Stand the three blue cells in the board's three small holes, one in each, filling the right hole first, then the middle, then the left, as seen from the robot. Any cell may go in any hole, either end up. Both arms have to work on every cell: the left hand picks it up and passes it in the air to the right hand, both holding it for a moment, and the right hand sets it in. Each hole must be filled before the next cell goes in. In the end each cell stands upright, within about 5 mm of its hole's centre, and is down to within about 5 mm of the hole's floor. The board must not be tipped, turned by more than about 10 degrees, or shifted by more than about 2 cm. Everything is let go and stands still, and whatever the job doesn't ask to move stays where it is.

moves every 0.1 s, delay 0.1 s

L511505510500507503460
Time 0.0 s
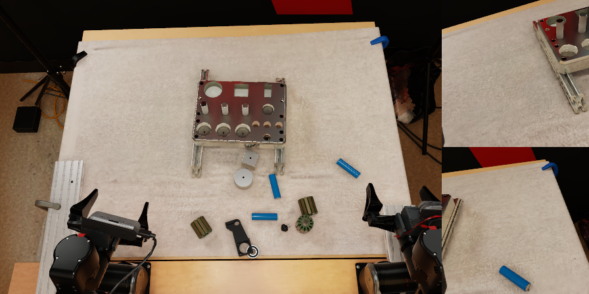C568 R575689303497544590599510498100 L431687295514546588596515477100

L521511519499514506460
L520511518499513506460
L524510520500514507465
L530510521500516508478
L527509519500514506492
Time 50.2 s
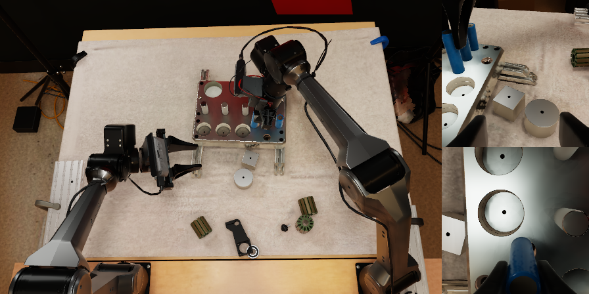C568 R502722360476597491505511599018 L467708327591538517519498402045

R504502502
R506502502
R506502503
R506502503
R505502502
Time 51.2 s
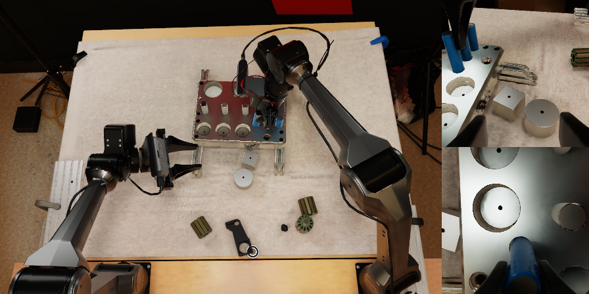C568 R503724361476597491504511599018 L467708327591538517519498402045

R499506499502502496490
R498504499503502495490
R497503499504502494490
R498502499503501495490
R499500500502501497490
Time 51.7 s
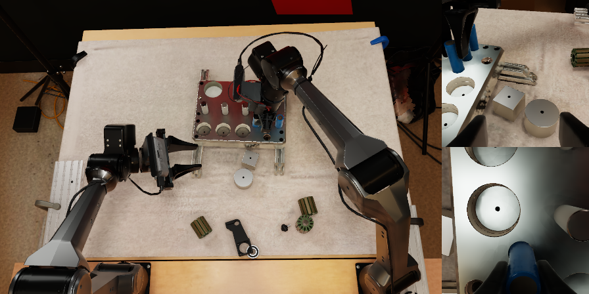C568 R502727360481598494505507600018 L467708327591538517519498402045

R499498499
R499498500
hold
R499498500
hold
hold
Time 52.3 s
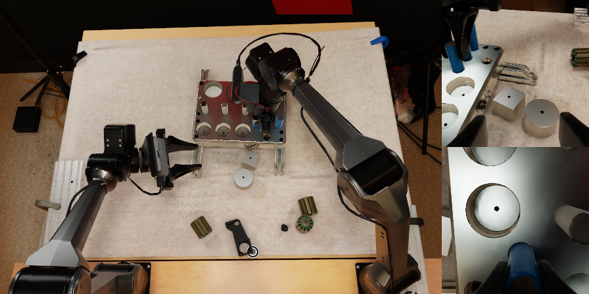C568 R502727360483598495505506600018 L467708327591538517519498402045

hold
hold
hold
R500499500501500500517
R500499500501500500517
R500499500501500500514
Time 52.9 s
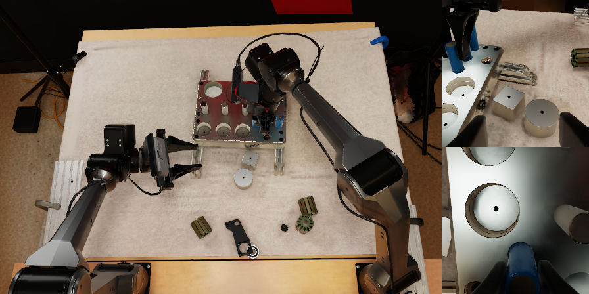C568 R502727361484599496506505600032 L467708327591538517519498402045

hold
hold
hold
hold
hold
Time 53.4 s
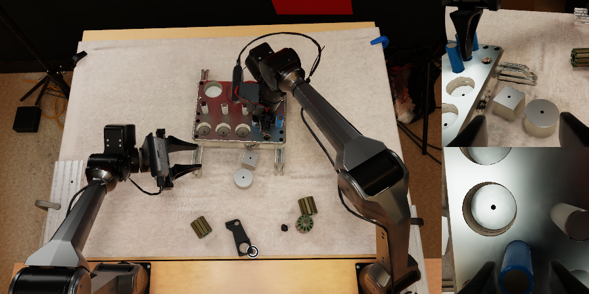C568 R503726361484599496506505600033 L467708327591538517519498402045

hold
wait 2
R500484500503500503500
R500468500506500505500
R499453501512500509509
R497445502517500512509
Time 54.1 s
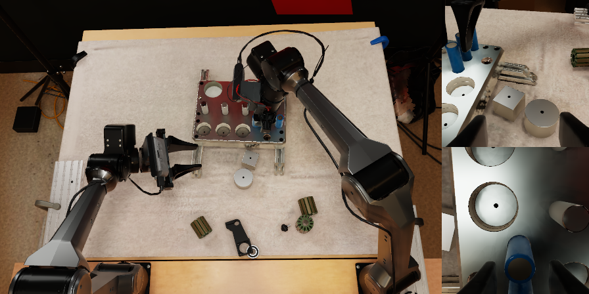C568 R503718361480598502506499600037 L467708327591538517519498402045

R497463502512500509505
R497482502506500506500
R498498500
R499504499
R500502500
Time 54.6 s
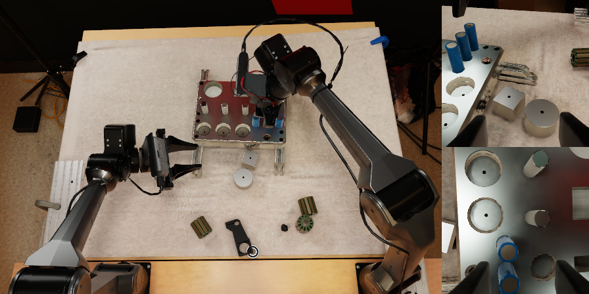C568 R502708361473595513506488599041 L467708327591538517519498402045

hold
hold
hold
hold
hold
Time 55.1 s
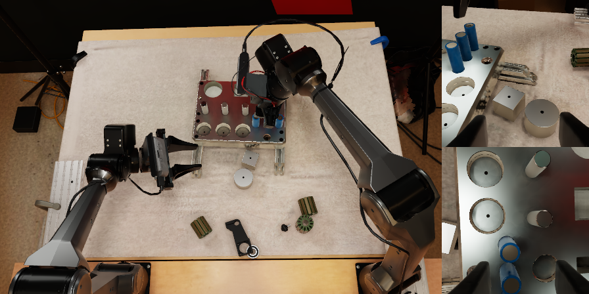C568 R502708361472595513507489599041 L467708327591538517519498402045

hold
hold
hold
hold
hold
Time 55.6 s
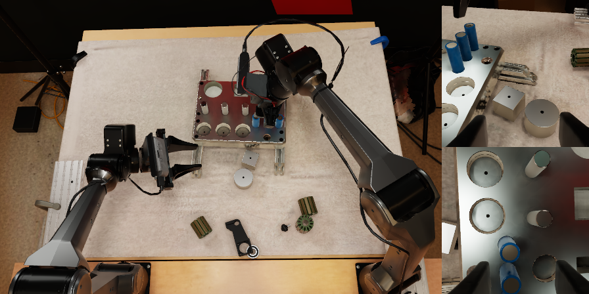C568 R502708361472595513507489599041 L467708327591538517519498402045

hold
hold
hold
hold
hold
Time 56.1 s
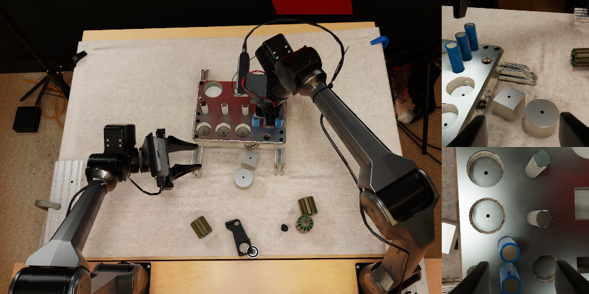C568 R502708361472595512507489599041 L467708327591538517519498402045

hold
hold
hold
hold
hold
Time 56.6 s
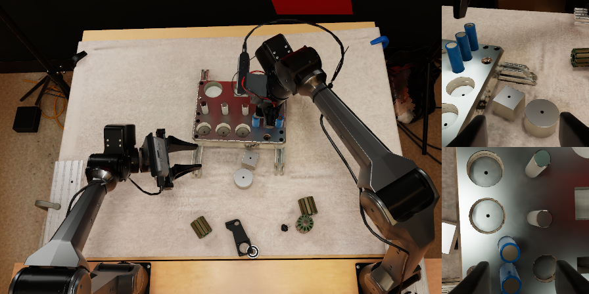C568 R502708361472595512507489599041 L467708327591538517519498402045

done
